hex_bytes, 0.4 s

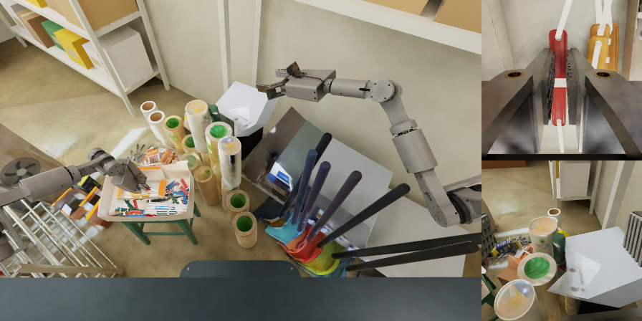R 83 452 602, -69 37 62, 66 -1 75, 81. L -411 882 449, 6 98 17, -7 17 -98, 8. Base. Camera 1357, 0 83 56, 100 0 0

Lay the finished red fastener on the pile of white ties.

80080080080080080000083A7E57C981884C80CF40800800800
